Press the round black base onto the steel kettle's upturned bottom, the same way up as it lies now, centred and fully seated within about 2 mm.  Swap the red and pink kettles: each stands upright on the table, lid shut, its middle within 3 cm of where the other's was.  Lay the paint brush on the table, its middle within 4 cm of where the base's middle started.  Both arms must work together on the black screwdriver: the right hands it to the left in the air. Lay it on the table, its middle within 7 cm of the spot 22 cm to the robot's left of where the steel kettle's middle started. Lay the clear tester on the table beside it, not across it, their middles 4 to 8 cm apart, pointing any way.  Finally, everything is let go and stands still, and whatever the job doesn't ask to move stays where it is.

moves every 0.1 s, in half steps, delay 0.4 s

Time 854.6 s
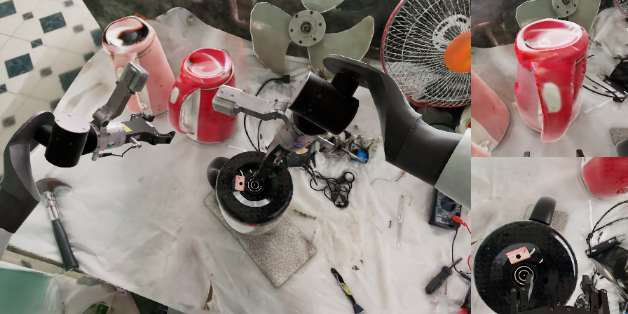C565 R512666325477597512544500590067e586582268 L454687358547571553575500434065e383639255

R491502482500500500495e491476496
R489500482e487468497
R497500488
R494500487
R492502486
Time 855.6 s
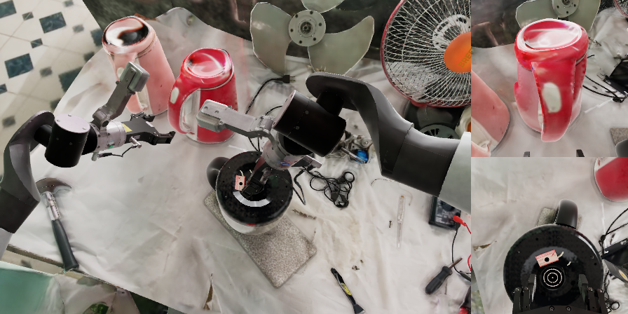C565 R506665316476596512544500590059e583574267 L454687358547571553575500434065e383639255

hold
R501512498
R501520498
R501524498
R500516500e488492503
R500512500e488488501
R502512501
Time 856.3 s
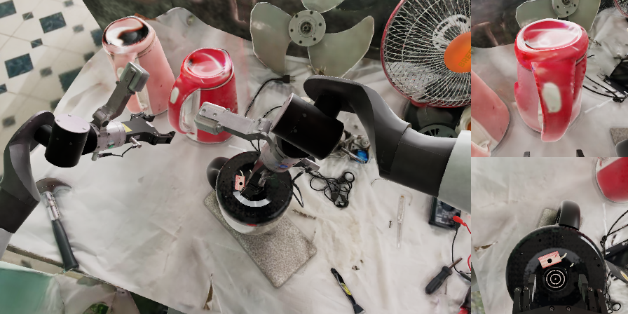C565 R506666315476596512544500590059e581571267 L454687358547571553575500434065e383639255

R502514501
R500510500
R501508502
R501510502
R501508502
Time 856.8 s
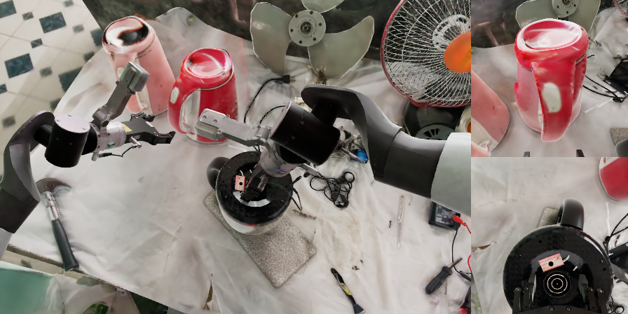C565 R506670315477596512544500590059e580571267 L454687358547571553575500434065e383639255

Re494492500
Re494492500
hold
hold
hold
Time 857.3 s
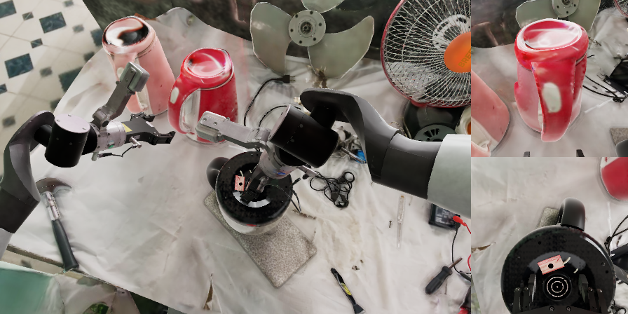C565 R505671315476596512544500590059e580572268 L454687358547571553575500434065e383639255

R502504499
R502506499
R502506499
R502506499
R502504499
R501504498
R501504498
R501504498
R501504498
R502504499
R502504499
R501504498
R501504498
R501504498
R501504498
R501474498
R501444498
R527430492501510502500
R555436482501522502500
R570466476501526502494
